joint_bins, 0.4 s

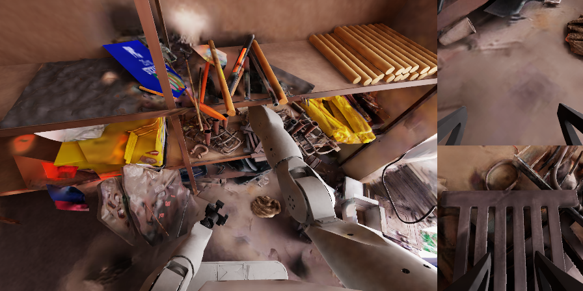R joints -41 4 8 42 -35 -38 -47, 834 -185 512, 49 -31 -81, -44 -89 8, 43. L joints 8 1 -24 -26 -4 -17 10, 455 41 121, 63 -44 -64, -57 -82 1, 89. Torso joints -555. Base. Camera 159 63 1212, 57 -1 -82, -2 -100 1

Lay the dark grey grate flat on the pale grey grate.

128 128 129 125 129 131 130 122 128 128 128 128 128 128 128 253 128 128 128 128
